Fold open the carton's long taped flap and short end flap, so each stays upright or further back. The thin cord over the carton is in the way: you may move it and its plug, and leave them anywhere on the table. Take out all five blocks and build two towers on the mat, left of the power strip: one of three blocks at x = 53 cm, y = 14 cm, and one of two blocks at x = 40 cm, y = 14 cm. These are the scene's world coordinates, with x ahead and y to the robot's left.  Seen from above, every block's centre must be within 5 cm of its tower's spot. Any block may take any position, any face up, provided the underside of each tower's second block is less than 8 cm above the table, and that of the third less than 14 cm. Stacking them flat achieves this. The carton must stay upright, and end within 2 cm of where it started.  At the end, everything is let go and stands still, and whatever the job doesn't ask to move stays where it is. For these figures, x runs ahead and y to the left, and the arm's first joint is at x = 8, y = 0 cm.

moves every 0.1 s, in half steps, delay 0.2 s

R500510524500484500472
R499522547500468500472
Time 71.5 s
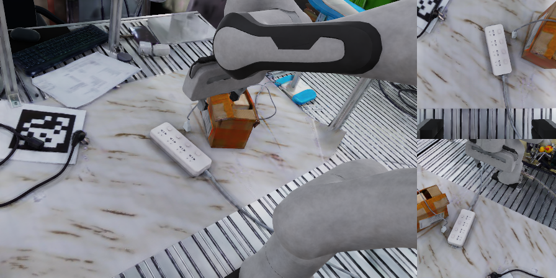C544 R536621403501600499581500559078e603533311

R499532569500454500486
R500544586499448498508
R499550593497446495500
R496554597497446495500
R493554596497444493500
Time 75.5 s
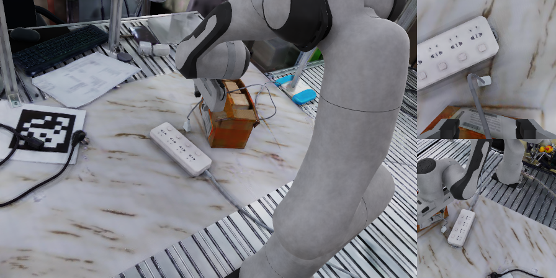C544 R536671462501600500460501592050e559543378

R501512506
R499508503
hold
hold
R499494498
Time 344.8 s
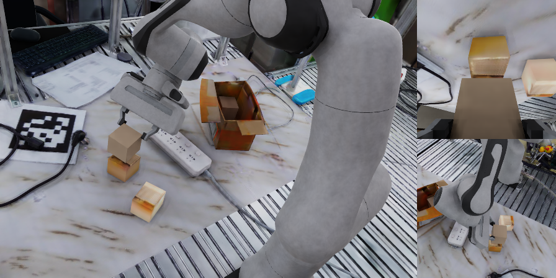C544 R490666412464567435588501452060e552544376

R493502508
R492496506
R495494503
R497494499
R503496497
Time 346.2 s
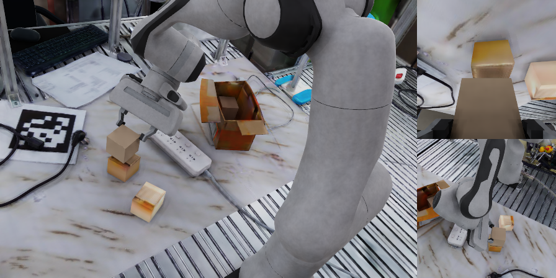C544 R489668414463566435587500451060e551546377

R504498498
R506504499
R506508499
R508514498
R508516498
R507520501
R505524502
R506526504
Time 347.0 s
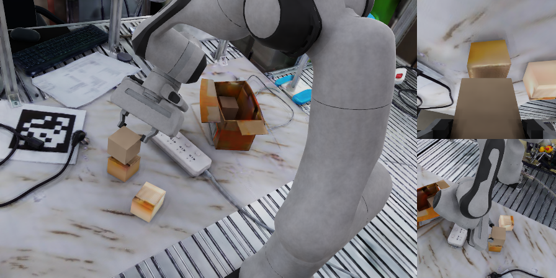C544 R491668413464566434587498451060e551546377

R504528505
R503524505
R502520508506498504490
R500516509506498504490
R500514509506498504490
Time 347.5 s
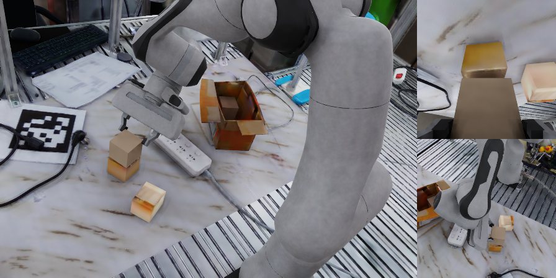C544 R492671412464565433587497451060e550546378

R500514509506500504490
R499514507506500504490
R499512507
R497508503
R498504501
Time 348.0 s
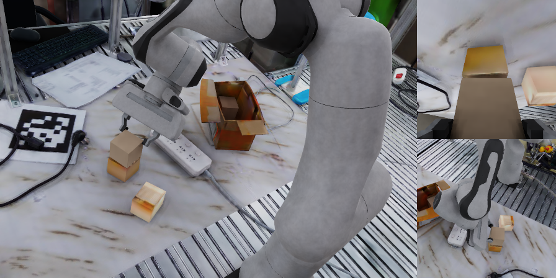C544 R492672413464567435587499451060e550547378

hold
hold
hold
hold
R497498499500500500516
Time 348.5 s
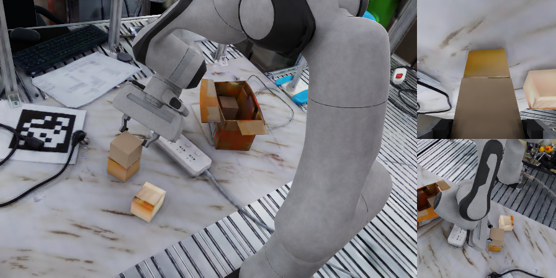C544 R492673413463567435587500451060e550547379

R499498498500500500516
R499498498500500500516
hold
hold
hold
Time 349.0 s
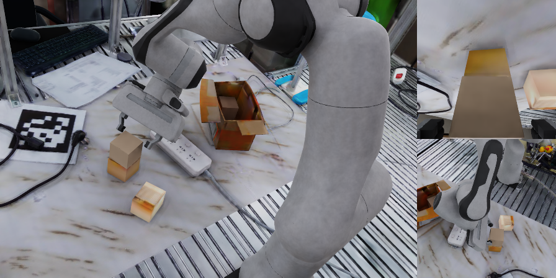C544 R492673413463567435587500451075e550547379

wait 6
R505488511
R512478521
R523458536502502499500
R533442547503504497500
R552422569510512489500
R570408585518522481500
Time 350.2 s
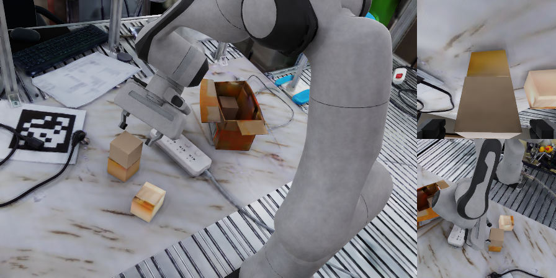C544 R493670417461567437586502449074e552545378

R567418592520526476500
R560434591520526476500
R552456584517524475500
R538478558510516478500
R533488562510514478500
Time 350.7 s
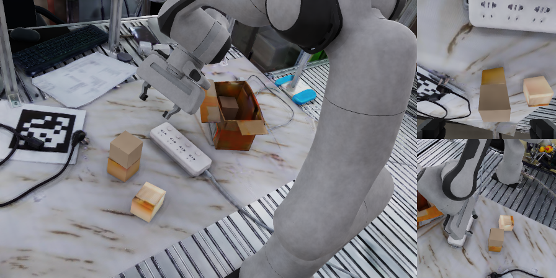C544 R502657433458576451578502437074e558540374

R530490574510516478500
R533488591513518476500
R527490578510514478500
R530490583510516478500
R529494588510518478500
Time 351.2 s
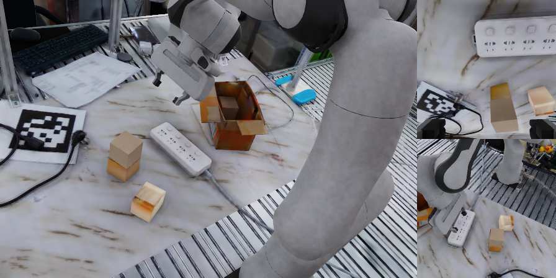C544 R508653446460584463569501427074e560539374

R533496599511520475500
R526502585510514478500
R529506588509516476500
R535508590510518473500
R541506598511520471500
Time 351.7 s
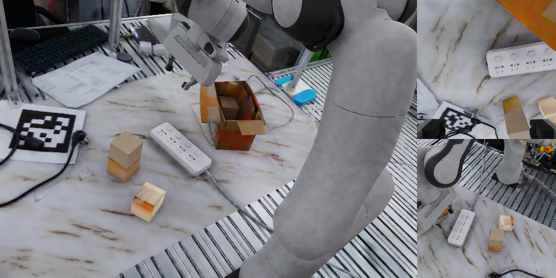C544 R514649459463589474560501420074e561540375

R534506583509516476500
R541508580508518474500
R550510580509520472500
R562512586510522469500
R551512571508518474500
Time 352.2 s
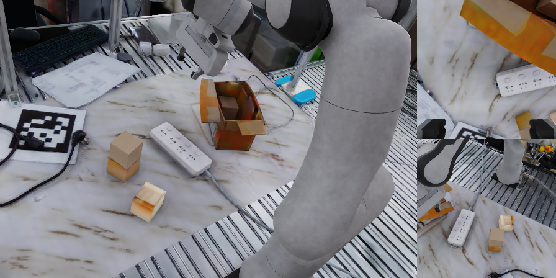C544 R521648472470594484550501413074e560542378

R557514566508518474500
R566516562507520472500
R578518563507522468500
R562516553505518473500
R566516551505518473500
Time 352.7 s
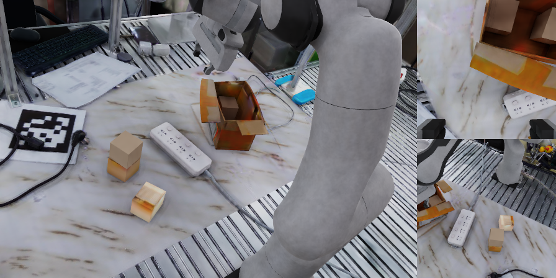C544 R533649482479597492538501407074e559544381

R570516551506518471500
R581518555507520468500
R566516549505516473500
R560534545504514476500
R560550543504512476500
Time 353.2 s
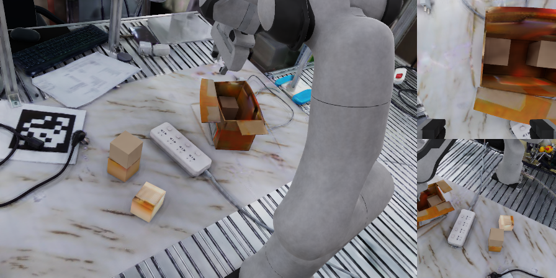C544 R547651488489599498527501404074e559546384

R559560541503512477500
R550574536502508479500
R537576532501504484500
R522562528500502487500
R506552523500500491500
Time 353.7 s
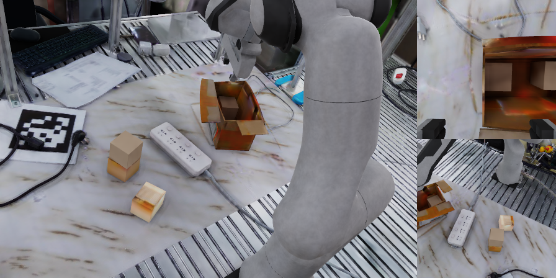C544 R557660492496600500521501402074e558550388

R497546523501500493500
R495530522
R495530522
R494530520
R494530520
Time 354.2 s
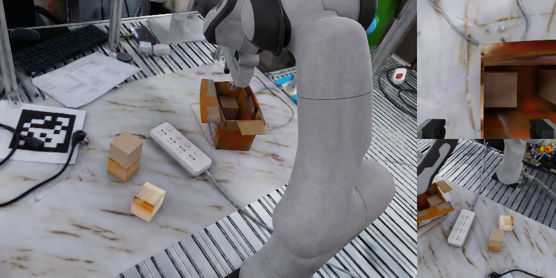C544 R559667492499600500521500402074e556554391

R494526520
R495526522
R495526522
R495528522
R497530521
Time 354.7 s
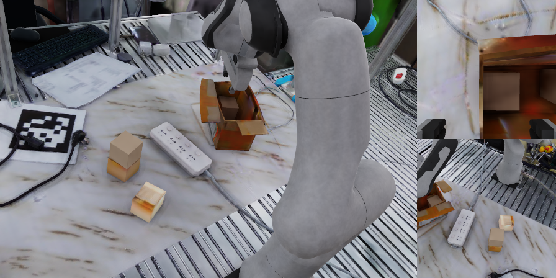C544 R558670492499600500520500402074e555556392

R496526520
R496522520
R494516520
R494512520
R494510520e500516515
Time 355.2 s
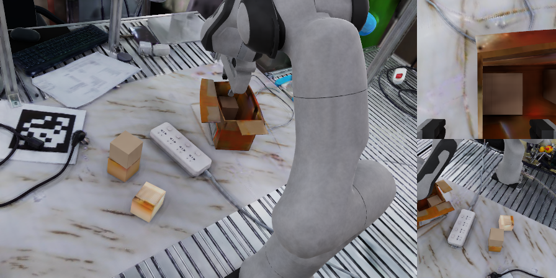C544 R559673492500600500520500402074e555557393

R494510520
R498510519
R501508513
R502506508
hold
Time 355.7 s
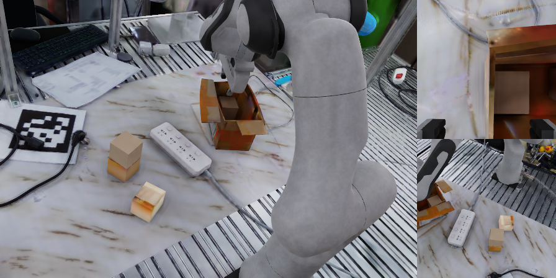C544 R558674495499600500520501402074e555558395

hold
R501494497
R502494495
R502494495
R502494495
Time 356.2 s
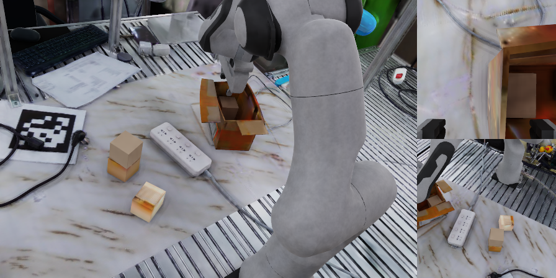C544 R558675495500600500521500402074e555560396

R500494496
R499494494
R499494494
R499494494499500503495
R499494494499500503495
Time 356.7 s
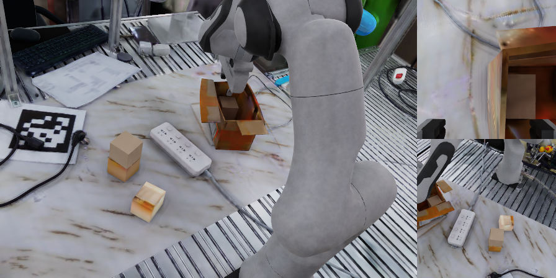C544 R558675495501600500521500402074e555560395

R499494494499500503491
R499496494498500501491
R499498494498500501491
R501500493498500501491
R501500493498500501491
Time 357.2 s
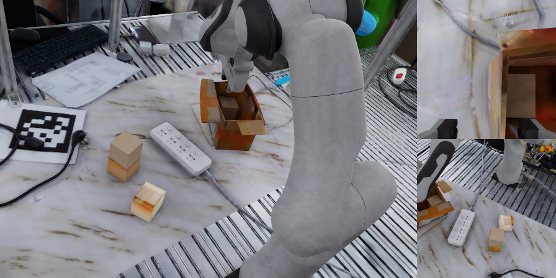C544 R558674496501600501520500402053e555559395

R502500495500500500491
R500500496500500500491
R499500498500500500491
R500500500500500500491
R501500502500500500491
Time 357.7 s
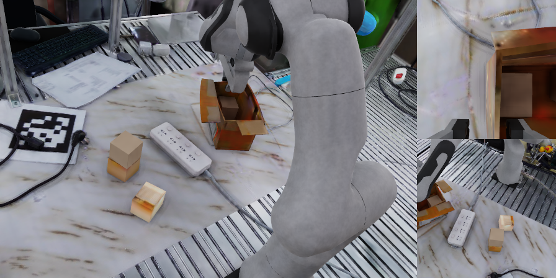C544 R558674495500600500520500402022e555559395

R501500502500500500491
R501500502500500500495
R501500502500500500493
R501500502500500500493
R501500502500500500496
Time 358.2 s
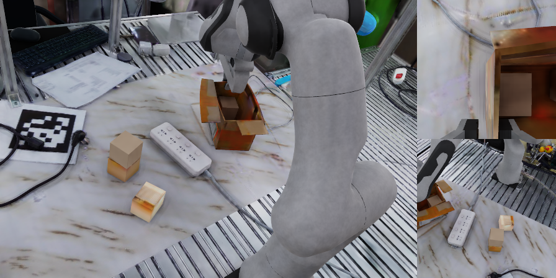C544 R558674495500600500520500402003e555559395

R501500502500500500495
hold
hold
hold
R501500502500500500506
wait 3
R493500503
R486500504500498500500
R486500504
R480500505
R474500505
R474500505
R472500506
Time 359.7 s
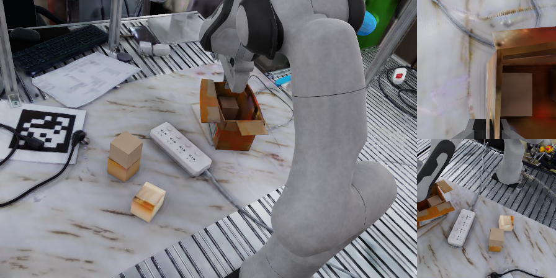C544 R557674495500600500520500402003e555559395

R473498508
R475498507
R479498507
R484500508
R486500509
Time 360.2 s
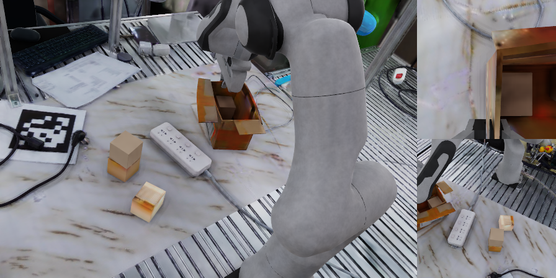C544 R555674494499600500522500402003e555559395

R488500508
R489500509
R493502508
R499504507
R504506505
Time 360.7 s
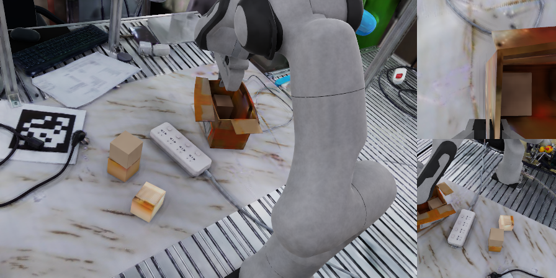C544 R552673495499600500521500402003e554559395

R508506503
R508504503
R505500502
hold
hold
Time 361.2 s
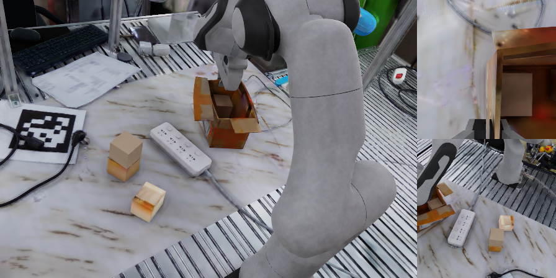C544 R553674496500600500521500402003e554560395

hold
R499500498500498500527
R499500498500498500527
R499500498500498500518
R500502496
R500502496
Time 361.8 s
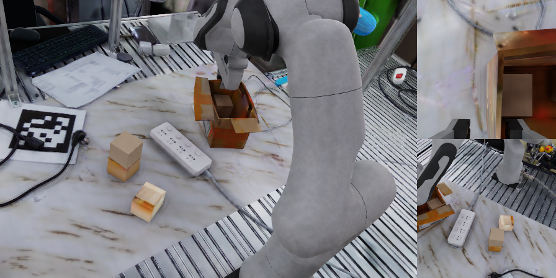C544 R553673496501600500521500402031e554560395

R500502496
R500502496
R500502496
R500502496
R500502496
R500502496
R501502497
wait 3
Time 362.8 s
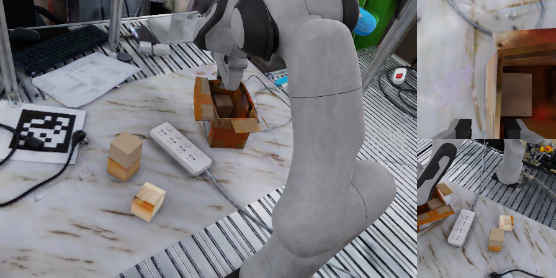C544 R553674496501600499522499402028e554560395

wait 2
R500480500501500502540
R500460500501500502540
R502444495511500504534
R506430489520500504512
R509436476535500508500
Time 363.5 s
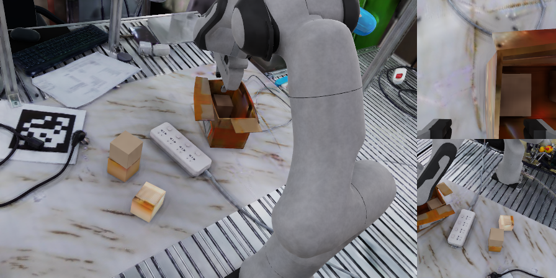C544 R553672496500600500522500402073e554558394

R514450463543502511500
R510470460534502511500
R510480454532502512500
R507482462530502513500
R505482469533504514500
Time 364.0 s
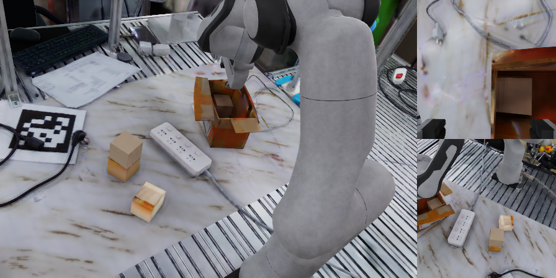C544 R555665494498598521523521405074e557551388

R506484475523504511500
R510482478522504510500
R513480481523504511500
R513478481527504512500
R513478481527504512500
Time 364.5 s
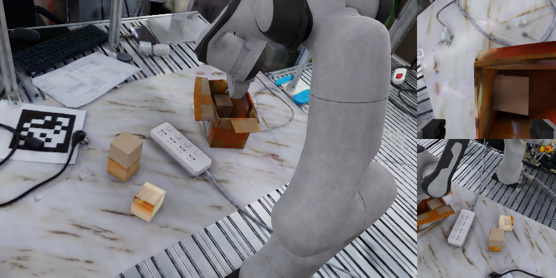C544 R555665491494593537522537410074e561548386

R515480484519504507500
R513480490510504507500
R510482493504504505500
R506482495502504504500
R504484494
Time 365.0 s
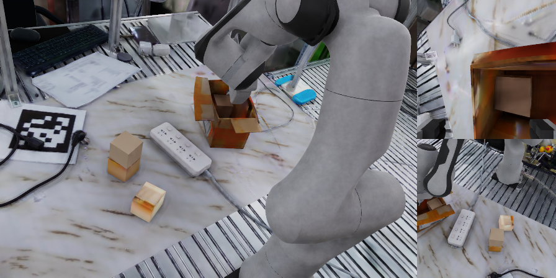C544 R557664489490588546521547414074e567546387

R504486494
R504488494
R502490495
R500494496
hold
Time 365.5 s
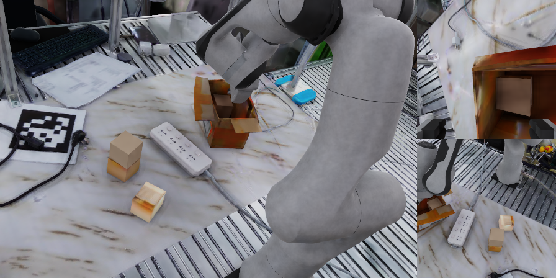C544 R557662488490588547519548414074e568546386

hold
hold
R499504503
R499502503
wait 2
R499502503
R501502502
R502502504
R502508504500500500460
R503514503500500500460
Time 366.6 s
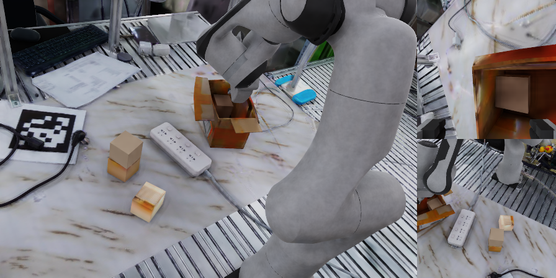C544 R557662488490588547519548414074e568545386

R503520503500500500460
R503524503502502499471
R506528504502502499493
R507532506
R506548513
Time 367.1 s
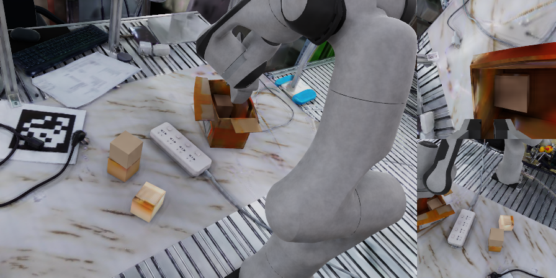C544 R557663487489588547518548414011e569546387

R504562522
R503570530
R500570538
R499564540
R498548538
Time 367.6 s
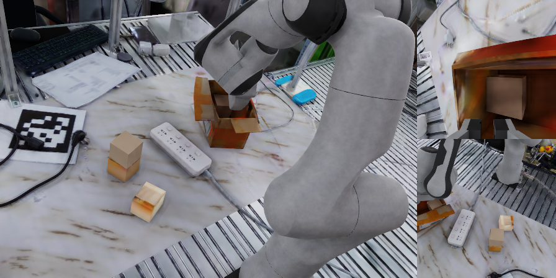C544 R557670487490588546519547414010e571549391

R499540531
R500532524
R501528517
R503522516
R502522514
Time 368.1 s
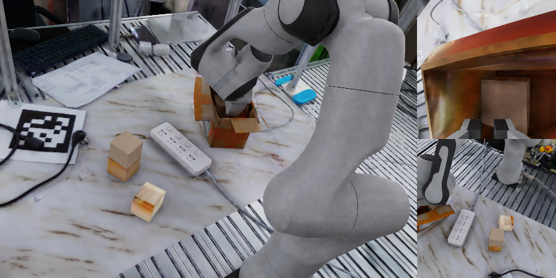C544 R557676488491588546518547414010e572554396

R503524512
R502526510
R502524510
R503520512
R501514513
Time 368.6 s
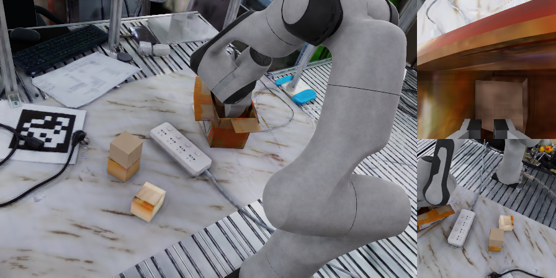C544 R557679487491588547518548414010e574556398

R500510515
R500508515
R500508515
R501508513
R501506511
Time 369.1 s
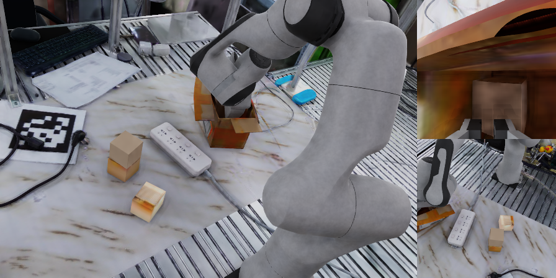C544 R557680488490588547519548414010e575557399

R498504505
R496500502
R496498500
R497496499
hold
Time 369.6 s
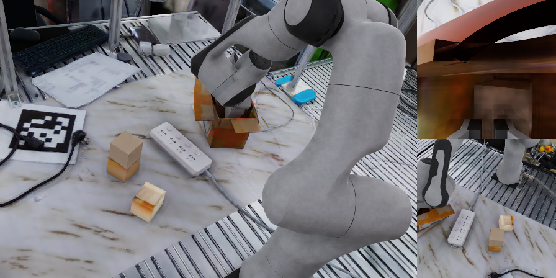C544 R557681489490587548519549415010e576558401

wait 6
R500500496
R501502493
R502504490
R504506489
R503508488
R504512485
R505514482
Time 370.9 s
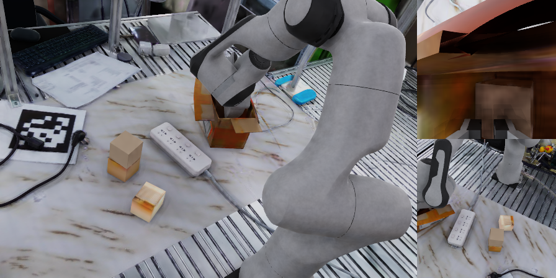C544 R557681490490587548518549415010e576558401

R505516482
R506514484
R506512489
R507510490
R505508491
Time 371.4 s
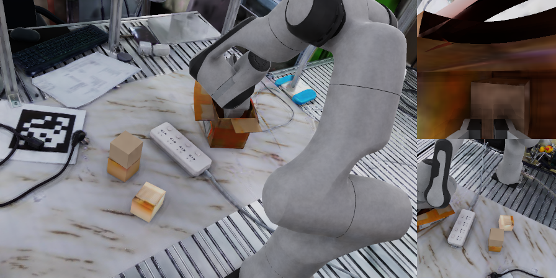C544 R557682488490587548518549415010e577559401

R505508491
R505508491
R504506494
R503504497
R501504497
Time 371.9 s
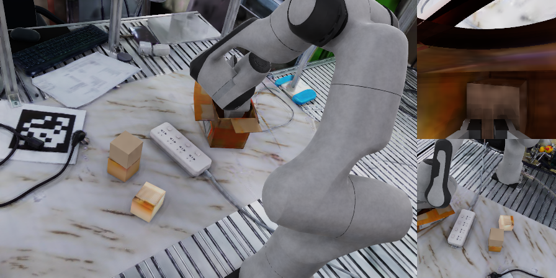C544 R557682488490587548518549415010e578559401

R501504497
R501504497
R501504497
R501504497
R501504497
R501504497
R501504497
R501504497
R502504495
R502504490
R503504488
R504506485
R505506482
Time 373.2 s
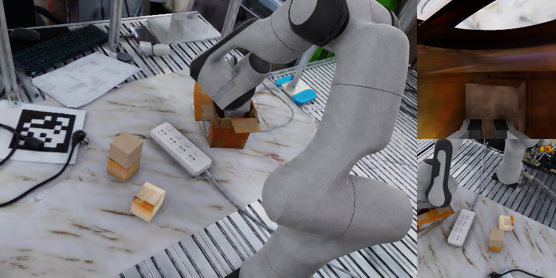C544 R558682487491587548518549415010e579559401

R504506480
R506506480
R505508478
R505508482
R504508485
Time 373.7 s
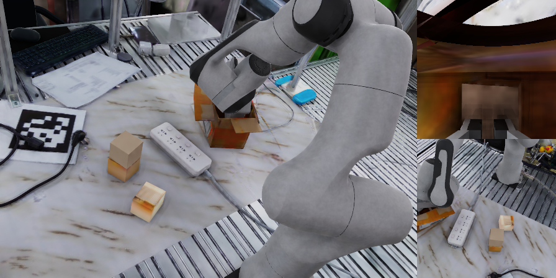C544 R558682485491587549519550415010e580559401

R503506488
R502506490
R502506490
R502506490
R502506490
R502506490
R502506490
R502506490
R502506490
R502506490
R502506490
R502506490496500502540
R502504490496500502540
